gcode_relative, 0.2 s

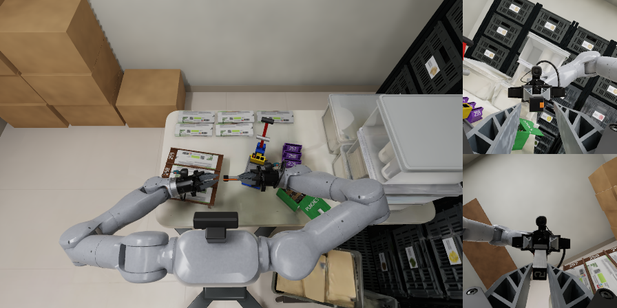R 310 -73 274, 0 100 7, 87 4 -49, 14. L 304 20 273, 14 -97 18, -87 -3 50, 33. Camera -91 -32 1212, 48 -1 -88, -1 -100 1

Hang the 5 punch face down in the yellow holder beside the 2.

T1 G91 G1 X0.3 Y-0.2 Z0.0 A0.0 B0.0 C0.0 S0.0
T2 G91 G1 X0.3 Y-12.0 Z-3.6 A0.0 B0.0 C0.0 S33.7
